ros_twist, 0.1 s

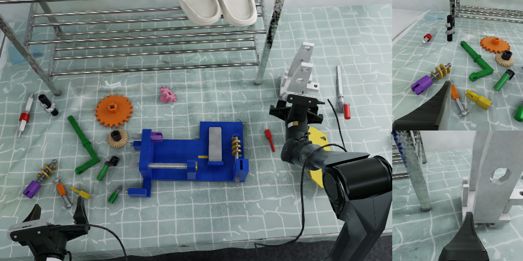R 468 -306 77, 90 -25 -37, -26 -96 2, 59. L 175 314 135, 93 10 -35, 12 -99 4, 95. Camera -8 -1 899, 43 -1 -90, -5 -100 -1

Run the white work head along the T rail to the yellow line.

right_twist: {linear: {x: 0.000, y: 0.003, z: -0.003}, angular: {x: 0.00, y: 0.00, z: 0.00}}
right_gripper: {position: 0.060}
left_twist: {linear: {x: 0.000, y: 0.000, z: 0.000}, angular: {x: 0.00, y: 0.00, z: 0.00}}
left_gripper: {position: 0.095}
